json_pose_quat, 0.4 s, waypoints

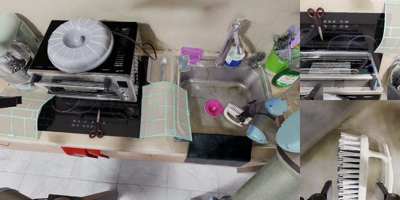R 575 -495 72, 27 1 -96, -77 61 -21, 63. L 373 452 573, 48 2 -88, 0 100 2, 87. Camera 185 -32 1038, 41 7 -91, 8 -100 -4
{"right": {"position": [0.575, -0.495, 0.072], "rotation": [0.125, -0.440, 0.888, -0.054], "gripper": 0.063}, "left": {"position": [0.373, 0.452, 0.573], "rotation": [0.248, 0.001, 0.969, 0.011], "gripper": 0.087}}

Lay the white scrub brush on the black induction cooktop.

{"right": {"position": [0.582, -0.495, 0.042], "rotation": [0.121, -0.436, 0.890, -0.055], "gripper": 0.023}}
